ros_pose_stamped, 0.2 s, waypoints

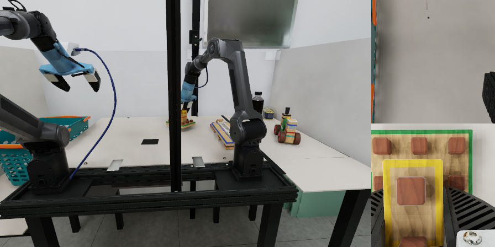R 424 -107 67, 22 24 -95, 68 -73 -2, 31. L 219 272 237, 67 -7 -74, -9 -100 1, 95. Camera -494 -54 318, 95 -8 -31, -9 -100 0
right_pose: {position: {x: 0.4235, y: -0.1071, z: 0.0674}, orientation: {x: -0.918, y: -0.360, z: -0.148, w: 0.071}}
right_gripper: {position: 0.0312}
left_pose: {position: {x: 0.2185, y: 0.2720, z: 0.2366}, orientation: {x: 0.932, y: -0.043, z: 0.360, w: 0.021}}
left_gripper: {position: 0.0950}

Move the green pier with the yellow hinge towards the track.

right_pose: {position: {x: 0.4030, y: -0.0717, z: 0.0714}, orientation: {x: -0.894, y: -0.410, z: -0.164, w: 0.079}}
right_gripper: {position: 0.0000}
left_pose: {position: {x: 0.2185, y: 0.2721, z: 0.2368}, orientation: {x: 0.932, y: -0.043, z: 0.360, w: 0.020}}
left_gripper: {position: 0.0955}
